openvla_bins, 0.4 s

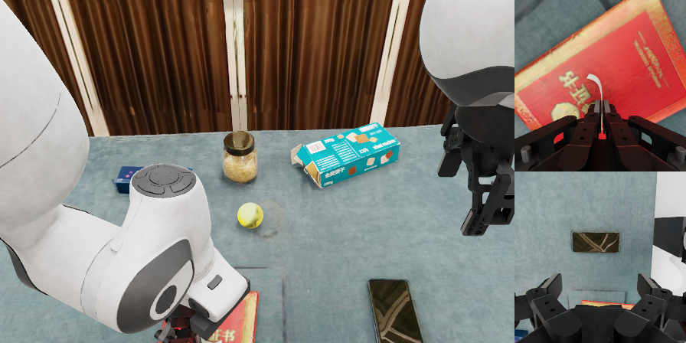R 233 32 524, -1 72 69, -1 69 -72, 85. L -96 254 708, 1 75 66, -60 54 -60, 2. Camera 702, -1 -74 -68

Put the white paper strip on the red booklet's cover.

128 128 128 128 128 128 255 128 128 128 128 128 128 1
